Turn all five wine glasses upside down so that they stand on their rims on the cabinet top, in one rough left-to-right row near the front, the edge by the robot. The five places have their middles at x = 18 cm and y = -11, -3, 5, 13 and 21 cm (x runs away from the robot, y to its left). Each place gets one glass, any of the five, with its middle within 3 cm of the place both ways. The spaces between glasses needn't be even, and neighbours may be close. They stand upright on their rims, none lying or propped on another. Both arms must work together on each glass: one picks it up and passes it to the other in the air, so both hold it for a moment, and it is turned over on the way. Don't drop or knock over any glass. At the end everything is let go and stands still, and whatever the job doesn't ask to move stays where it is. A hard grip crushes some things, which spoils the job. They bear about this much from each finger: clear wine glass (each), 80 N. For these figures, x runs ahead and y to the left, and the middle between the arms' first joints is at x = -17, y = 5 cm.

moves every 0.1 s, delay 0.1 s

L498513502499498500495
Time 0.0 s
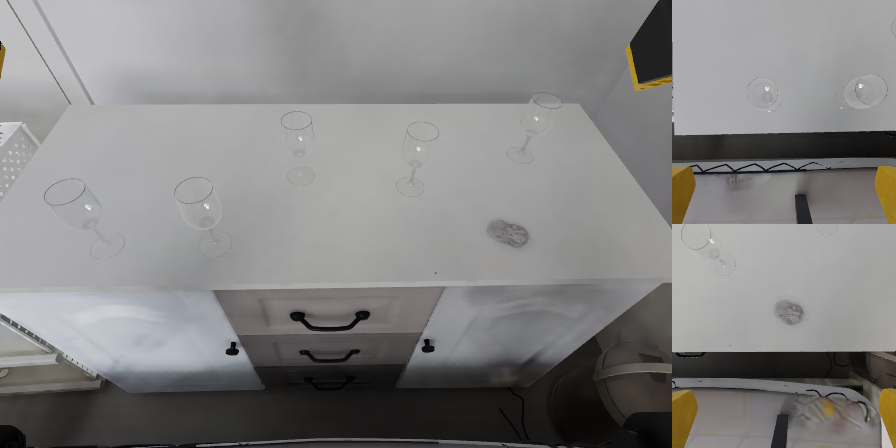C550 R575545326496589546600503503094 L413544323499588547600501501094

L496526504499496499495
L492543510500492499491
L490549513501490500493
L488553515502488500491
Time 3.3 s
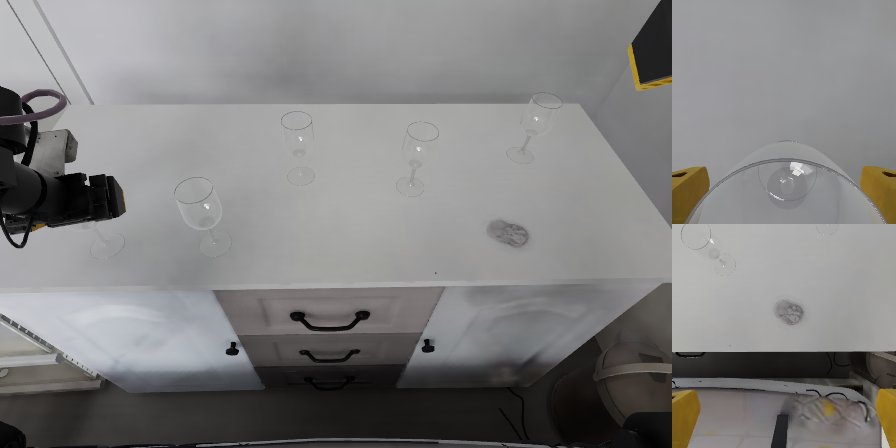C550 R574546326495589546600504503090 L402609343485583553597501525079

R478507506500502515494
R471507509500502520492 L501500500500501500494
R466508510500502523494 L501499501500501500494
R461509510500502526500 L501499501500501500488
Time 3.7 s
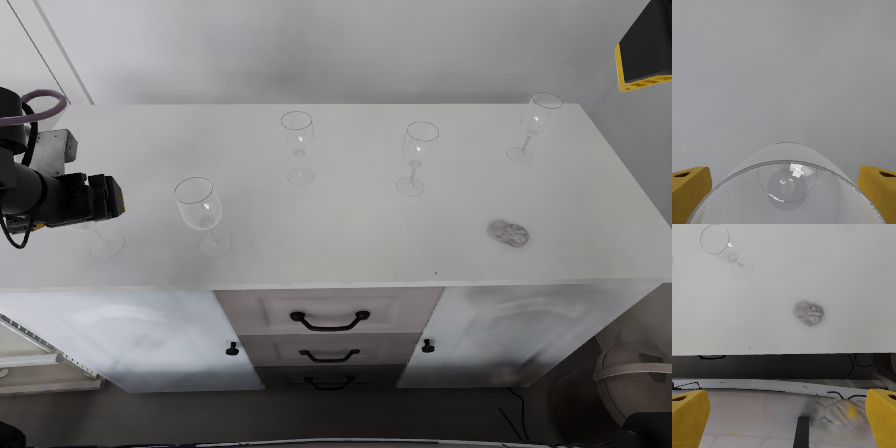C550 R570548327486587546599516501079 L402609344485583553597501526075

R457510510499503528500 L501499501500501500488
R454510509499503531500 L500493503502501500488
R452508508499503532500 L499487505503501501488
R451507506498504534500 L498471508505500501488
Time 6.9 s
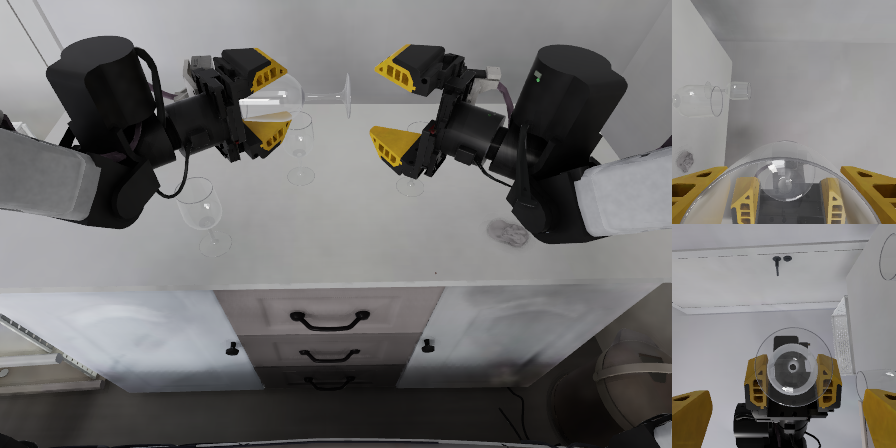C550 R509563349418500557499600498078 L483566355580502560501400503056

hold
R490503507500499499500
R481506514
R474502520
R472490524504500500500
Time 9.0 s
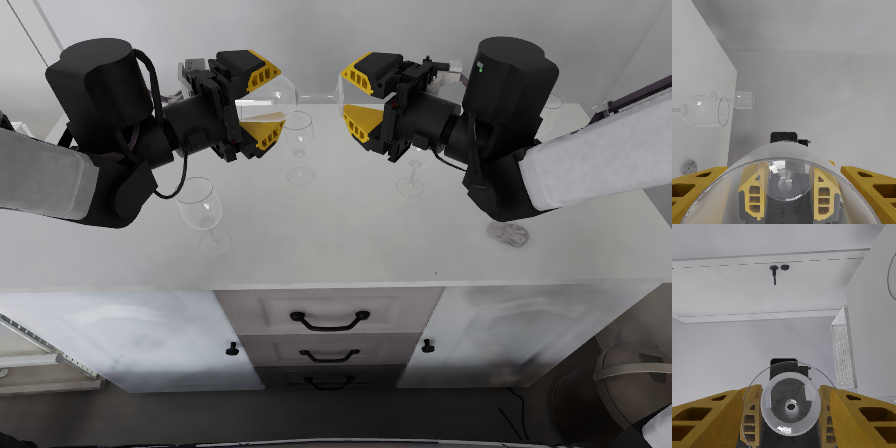C550 R500565358420501560499600497043 L481568357577504564502400505056

R490498494501495499500 L507493494502504499500
R491498494501495499500 L507493494502504499500
R495497490501495499500 L507493494502504499500
R500497486501494499500 L507493494502504499500
R506496482501494499540 L507493494502504499500
R512496478501494499540 L507493494502504499500
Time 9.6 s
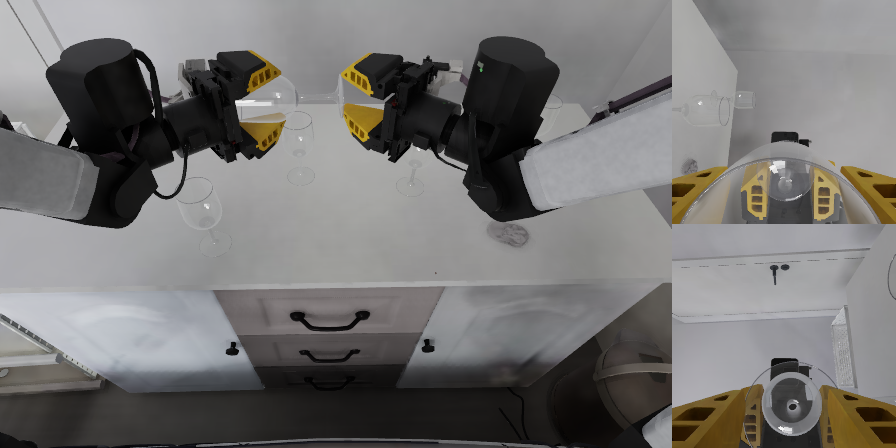C550 R501566357419502559500600496063 L482567356579503562501400504056

R515492480503496500530 L504495497
R518490484503498500512 L492495507501495500500
R518493491502500500506 L489495510501493500500
R516493494 L490495509501494500500
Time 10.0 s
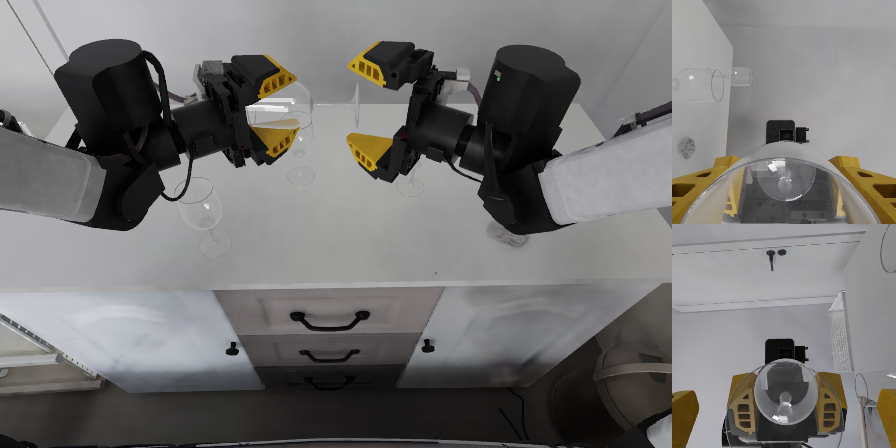C550 R503565351417502555499600496093 L486567352583503555502400504056

R511495496 L491495508501494500500
R509496497 L492495507501495500500
R508496497 L495496505501496500500
R509495498 L497497503
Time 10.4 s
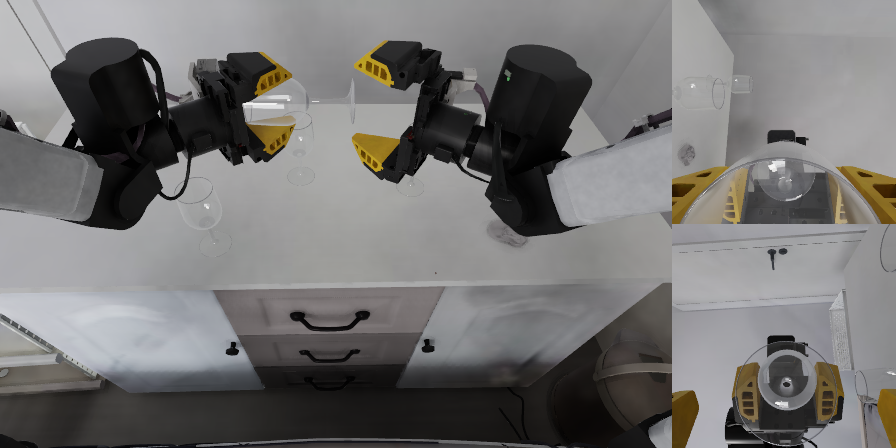C550 R504565351416502555499600496093 L484567354581503558501400504056

R509495498 L499498502
R507495499 L500498501
R503498499
L500498500
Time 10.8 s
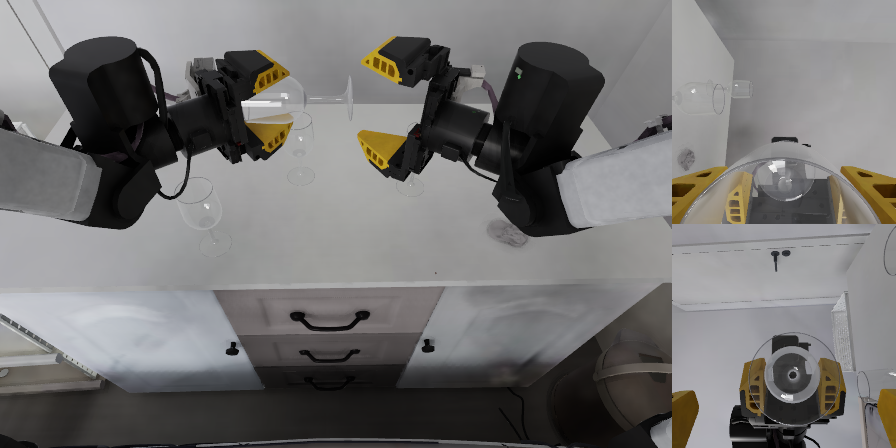C550 R506564350417501555499600497093 L484567354580503560501400504056

L500498500
hold
L501498500
hold
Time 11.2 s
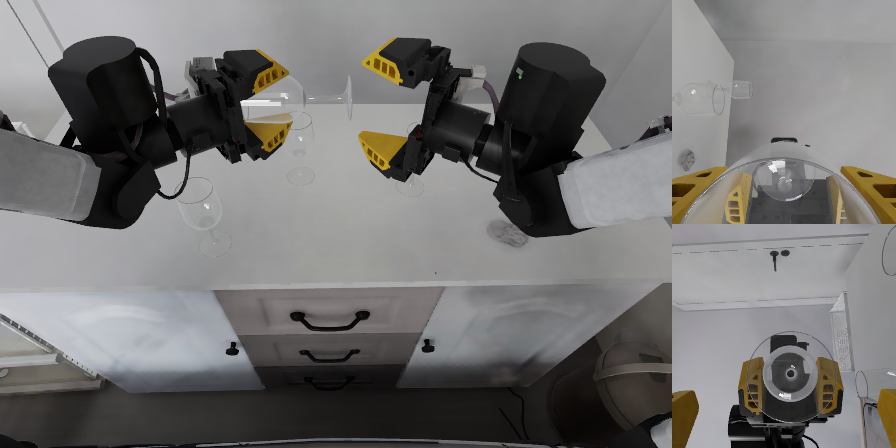C550 R506564350417501555499600497093 L484567355580503560502400503056

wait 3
R495500505
R489500511
R484500516
R479499520
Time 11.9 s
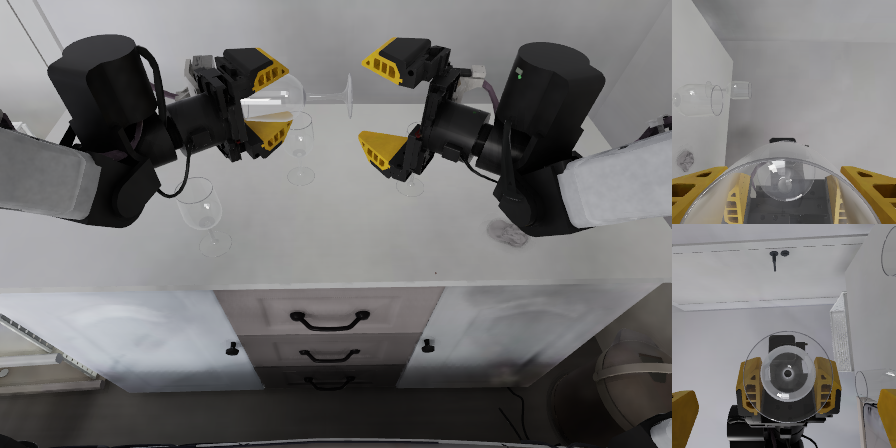C550 R505564351417501555500600497093 L484566355580503560501400503056

R479499517
R483499514
R488500512501501501494
R491500510501501501494
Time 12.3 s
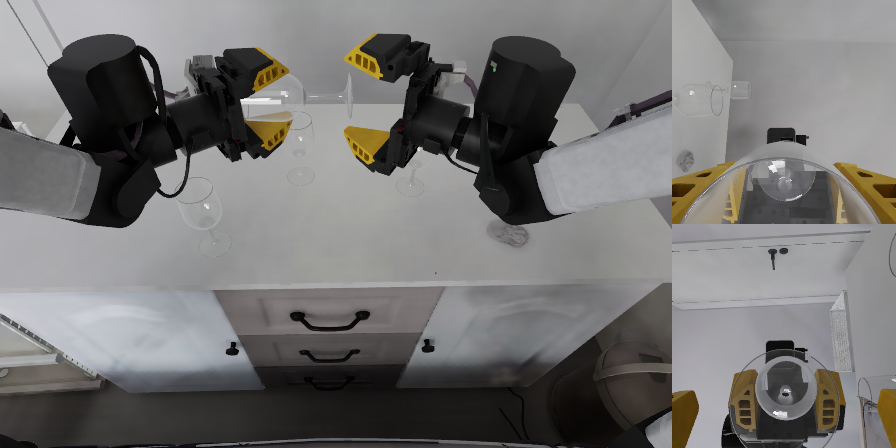C550 R501565354416502554500600497092 L484566355580503560501400503056

R492499509501501501488
R492496508501501501488
R492496508502501501488
R493496508502501501488
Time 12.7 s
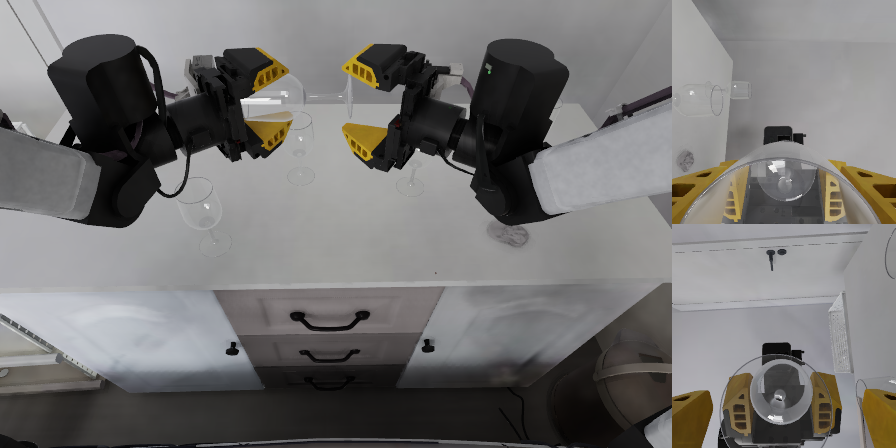C550 R500566354416502555500600496073 L484566355580503560501400503056

R493496508501501501488
R495497506501501501488
R497498504500501501488
R499500502500500500488
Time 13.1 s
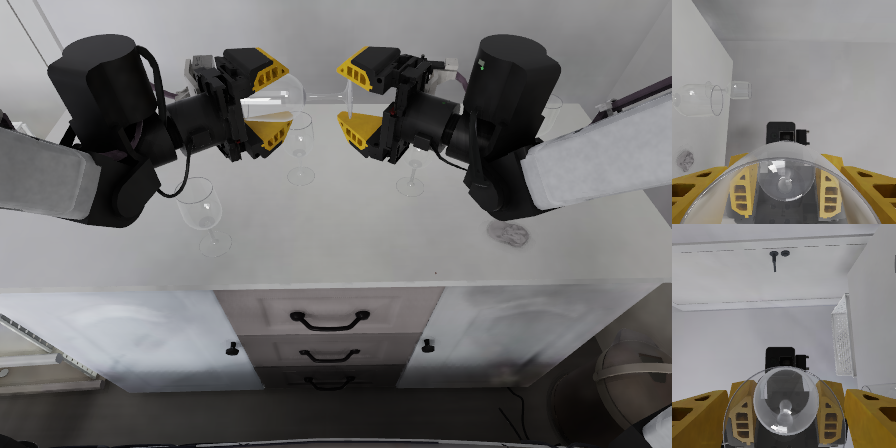C550 R499565356417501555499600498056 L484566355580503560501400503056

R499500501499500500488
R499500501500500500489
R499500501500500500494
R500500501499500500494 L499501499500501500532
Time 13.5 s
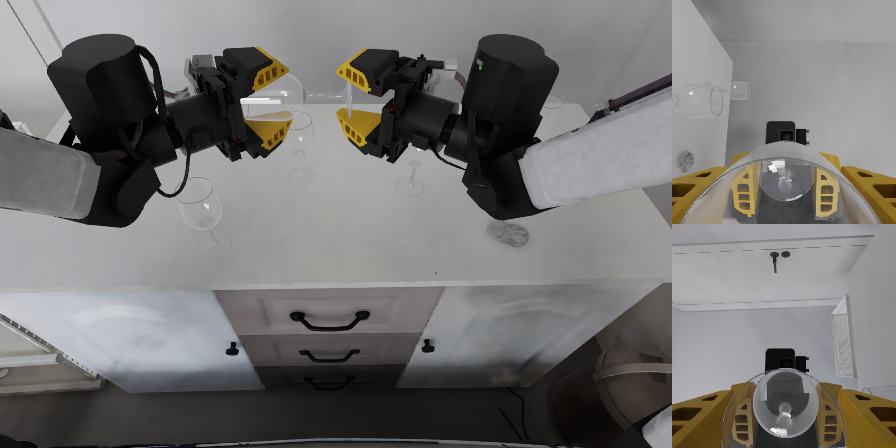C550 R499565356417500555499600498052 L483566355580503560501400503056

R500500500499500500494 L497501498500501500532
R501499500500500500504 L486500492500501500518
R502498499 L474501487
R505498499 L457504479499502500500
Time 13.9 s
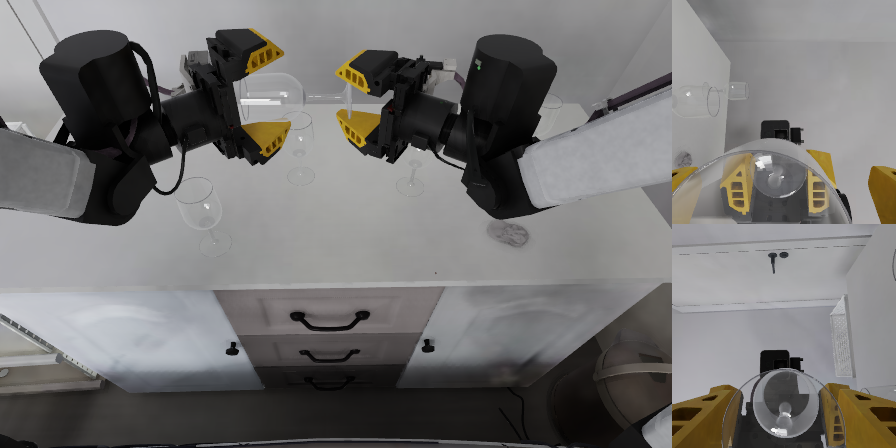C550 R499565356417501555500600497052 L481564355580501560501400501087

R509498499 L449513473497504501500
R510494497507498496500 L449510472501505505500
R509489495513496491500 L455506472506506509500
R506487493520493484500 L464505476511506515494
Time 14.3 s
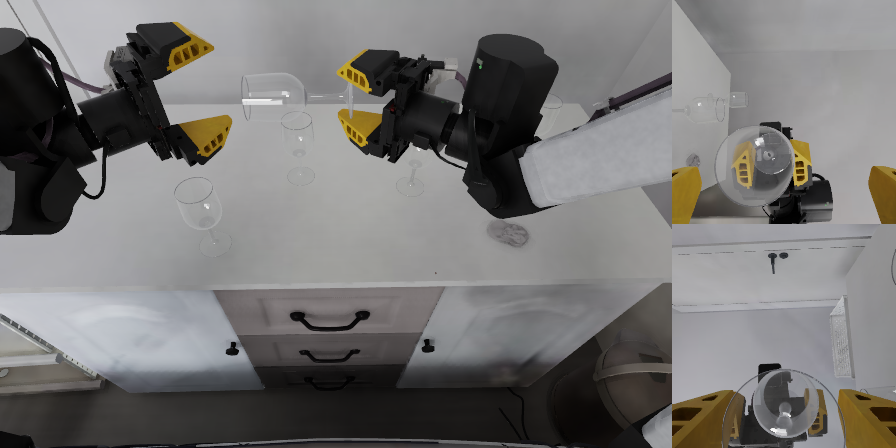C550 R500567357417504555503600498052 L460560349578500563504400496087

R502479492527491479500 L469507480514506520494
R499477492531489474500 L475511487515506525493
R497480493533489470500 L477507494518505528500
R495489493533488467500 L481508499518505531500
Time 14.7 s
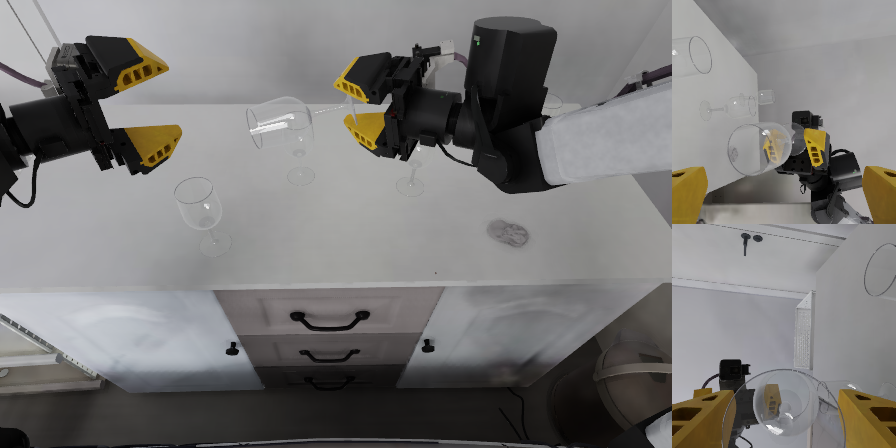C550 R499568355415517550525596510052 L451563345578512561520402494080

R495495494532487465500 L483513501515504532500
R492502492529487463500 L487520500511504533500
R492504492528487462500 L487524501508502533500
R494507492526487462500 L488527501505502534500
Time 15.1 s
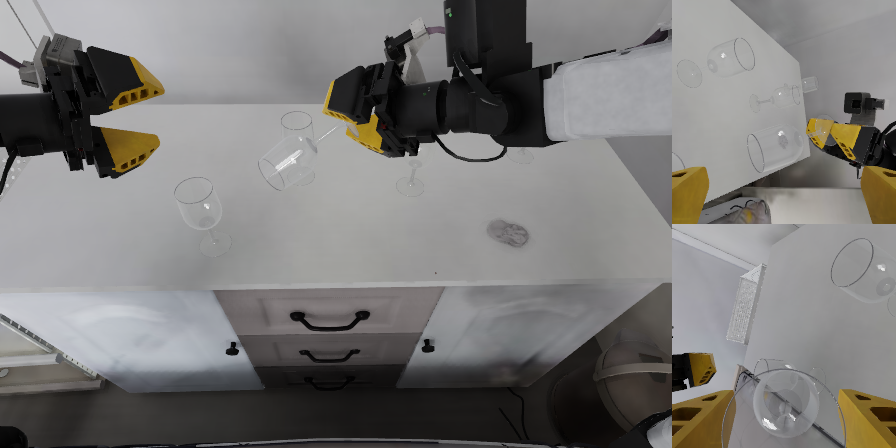C550 R496575351421546541559574532052 L446569343574535557549413490079

R496510494525487461500 L491528501503502535500
R498515494522487462500 L494528501503502536500
R499521495520487462500 L496529501502503536500
R501527495517489464500 L495528500501502535500
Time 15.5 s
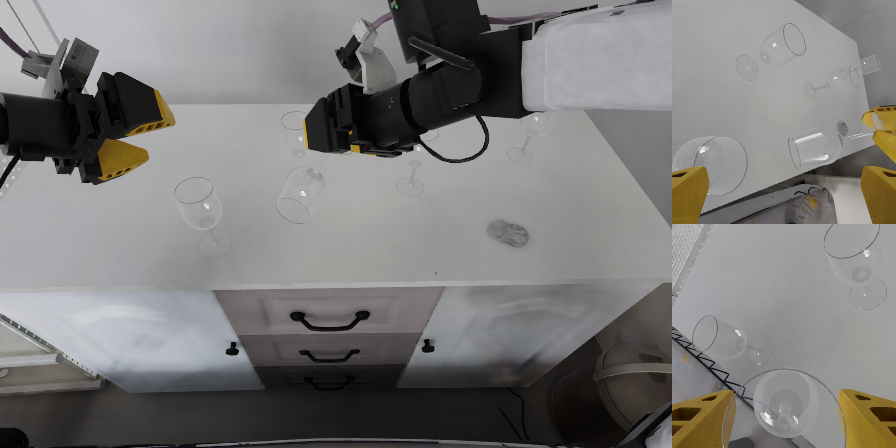C550 R494580346435565540575544550052 L444575342563555555571431488079

R503530495514490466500 L494526501501502535500
R505528496511491471500 L495525502501501534500
R505527497510493476500 L495524503501501533500
R505525499507495485500 L494522502501500531500
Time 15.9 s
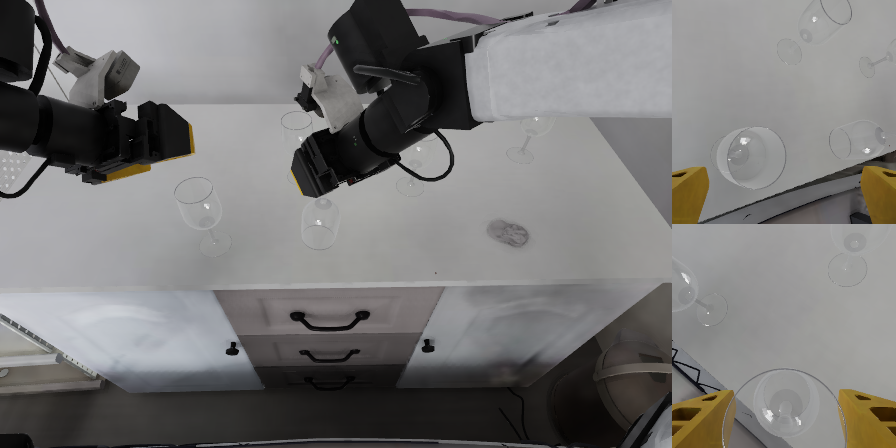C550 R493591342454579540577512563052 L446581341544572553589458483079

R505525498503497491500 L494521502501500528500
R507525497500499495500 L494520502500500525500
R508528494498499496500 L495519502500500523500
R507526493498499497500 L497519502499500520500
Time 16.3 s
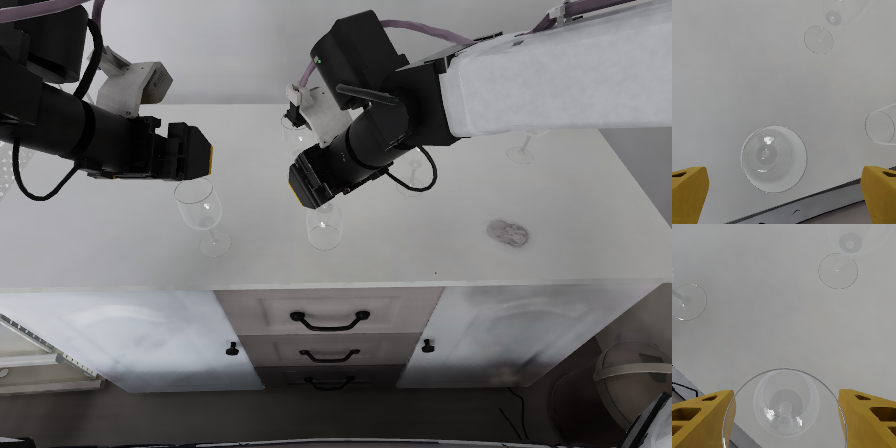C550 R492595344459580544576502565052 L447584341527579555596483479079

R506522494498499497500 L498520502499500518500
R506518493498499497500 L497518502498499513500
R506516493498499498500 L496515502498499509500
R506514492498499498500 L495514501497498506500
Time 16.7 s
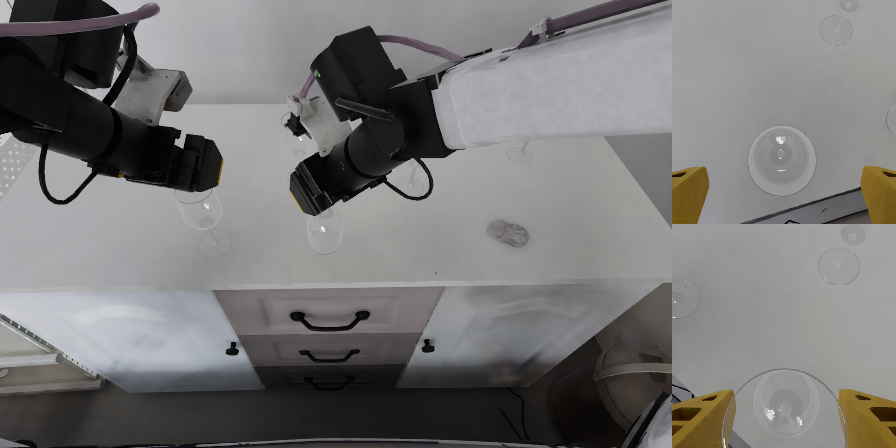C550 R492598344460580545576502565052 L447585342516581556597497477079

R506514492498499497500 L497514501497499504500
R506513492497499497500 L499514501497499503500
R506513492498499497500 L499514500496500503500
R505511493498499498500 L499511499497500502500
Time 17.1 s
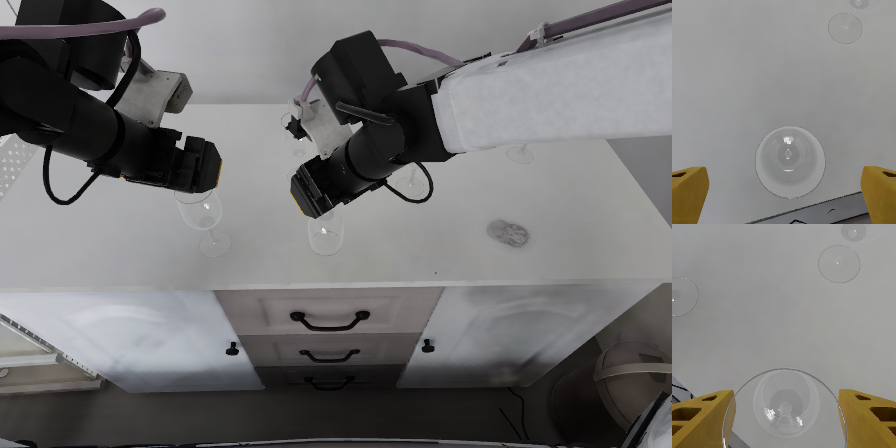C550 R493599344460580544576502565052 L446586342513582556597500478079

R503506496 L499506499
R503505496 L500504499
R503504496 L500504499
R503505496 L500503499
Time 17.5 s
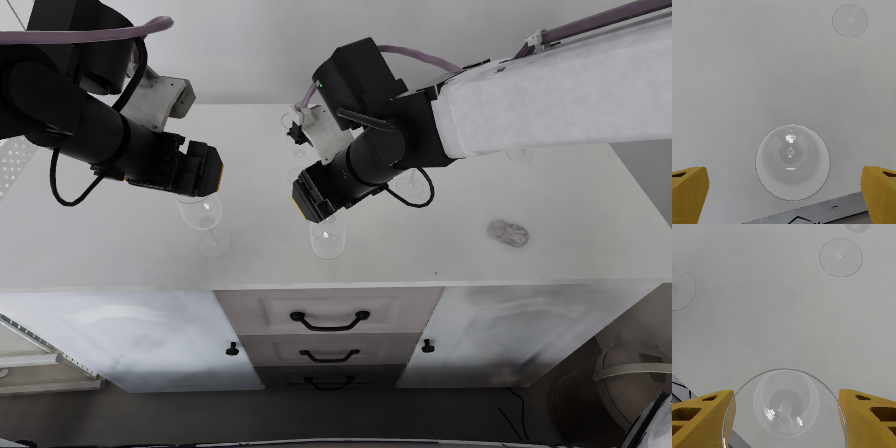C550 R493600343460580544575501566052 L446588342512583555598501478079

R503504497 L500502499
R502504497 L500502499
R502504497 L500502499
R502504497 L500502499
R502504497 L500502499
R502504498 L500502499
R502504498 L500502499
R502503499 L500502499
R502503499 L500502498
R501503499 L500502498
R502503499
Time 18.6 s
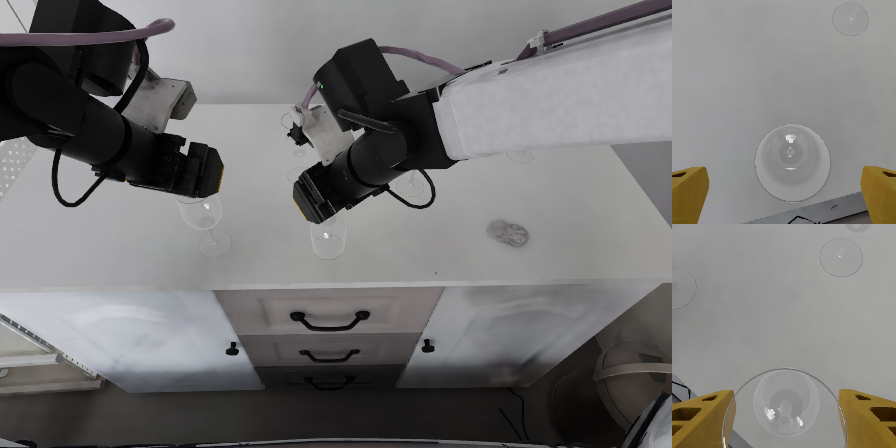C550 R493600343460580544575501566052 L446589342512583554597501478079

R502503499
R502503499
R501500500499500500514 L502514500499500500500
R500496501500500500514 L503528500497499500500
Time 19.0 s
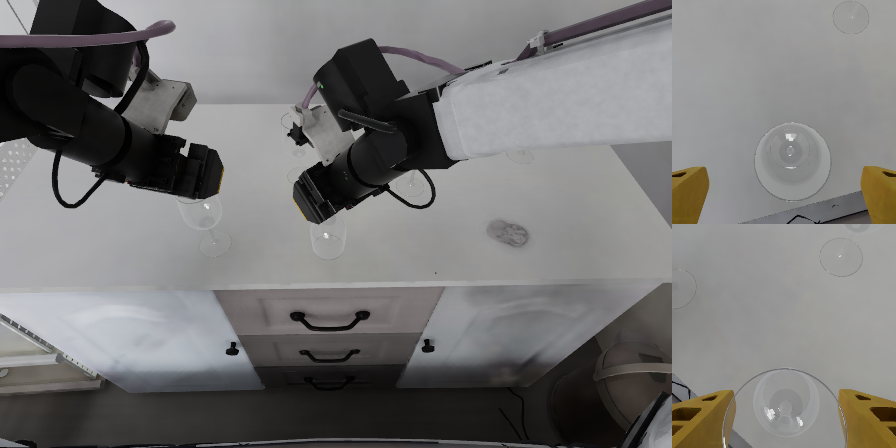C550 R494601342461582543575501566057 L446589343512583555597501478079

R497486505502500502508 L503543500496499501500
R491472512505500505500 L503549501496499501500
R489456515507501506500 L501543503497499501500
R485439520510501508500 L500535505498498500500
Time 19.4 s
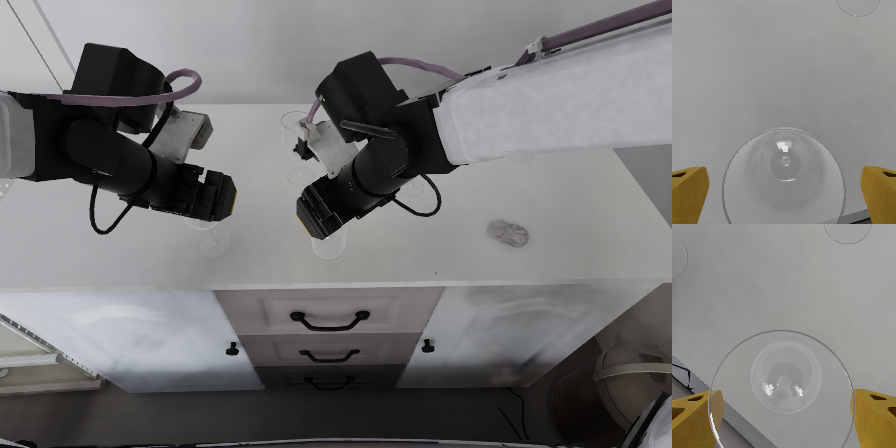C550 R496604339465585539575501566065 L448602343512584553597501476079

R484429521510501511510 L500520506500498500500
R488428518508502513510 L500509505501498499500
R492434514505504516514 L500502503
R494439512502505519510 L499500503
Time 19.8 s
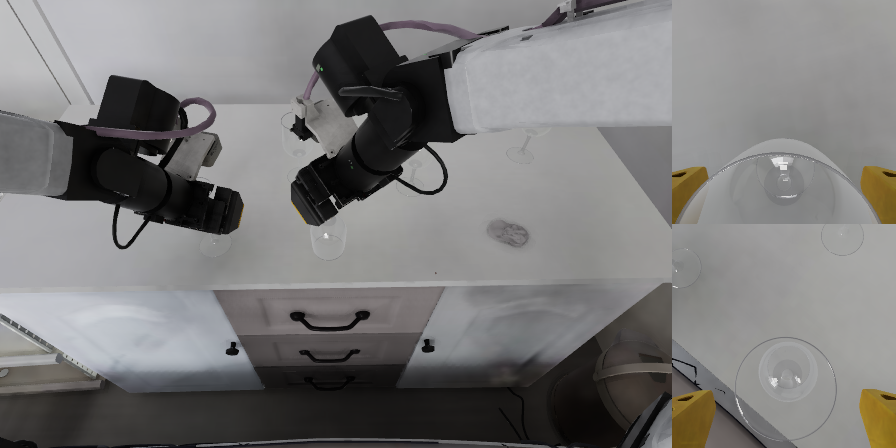C550 R496595339464585538575503566077 L448609345512584553597501476079

R497443513500507522514
R497443513499508525510
R497444512499508527500 L499499502501498500494
R498447511497509529500 L499499502501498500494
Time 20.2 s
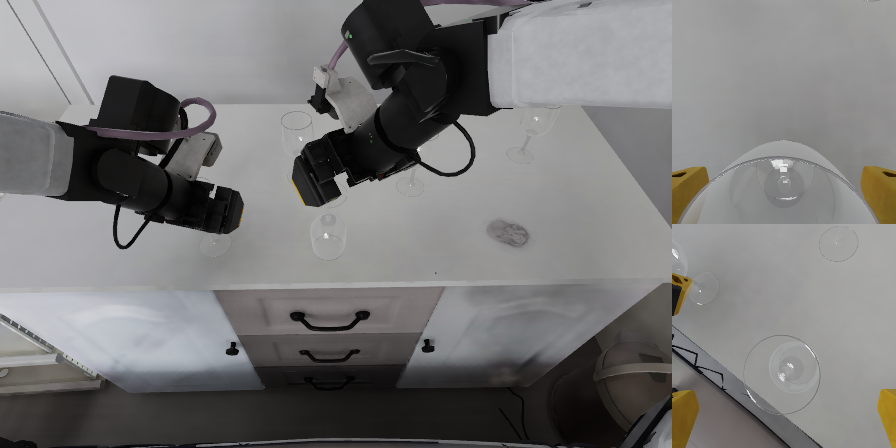C550 R498588340455582535579517560093 L448609345512584554597501476078

R499452509496509530500 L499499501500498500488
R502459506494510530500 L499500500500499500488
R503464504492510531500 L500494502501499500488
R504465504491510531500 L501488504502500499488
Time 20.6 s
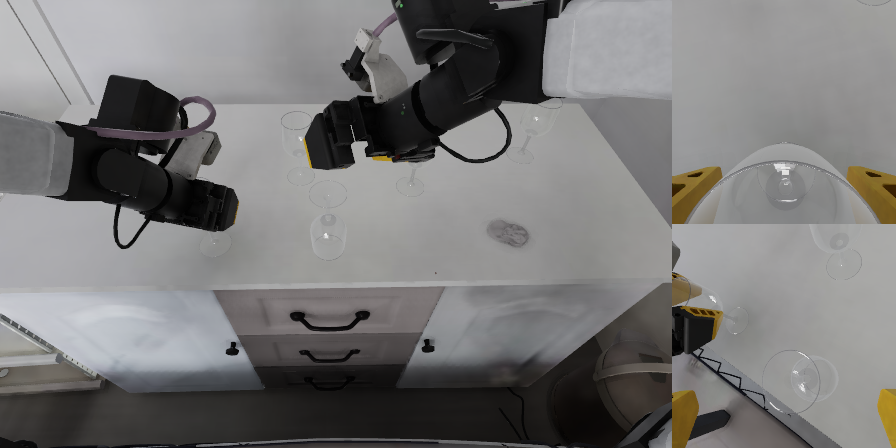C550 R500581342441572536578540548093 L448609346512583554597501478062

R505465504491510532500 L502472508505500499488
R506465503491510532500 L503455512507500498488
R507466503490510532500 L508441514507499491494
R507467502489510532500 L514431517507499483494
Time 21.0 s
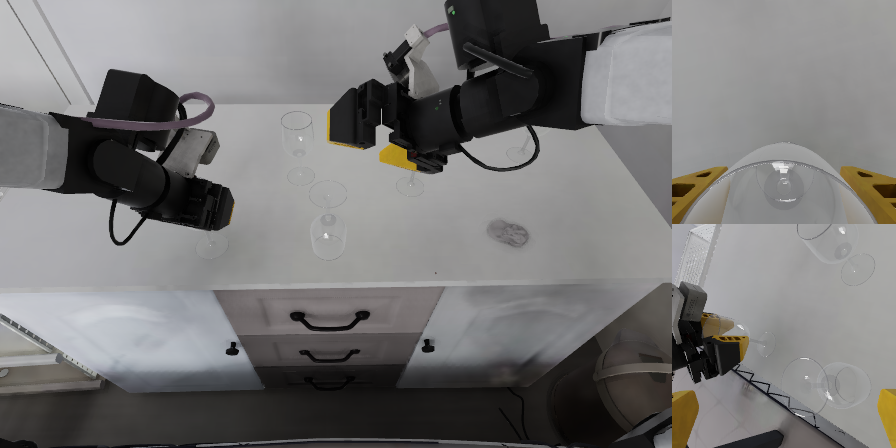C550 R504578344428557538569565533093 L448606345511585552598500478056

R507468503489509532500 L520430515504498473494
R508470502488509532500 L525433511501497466504
R509471503488509530500 L529436508498495459500
R510472502488509529500 L534437505496495454500
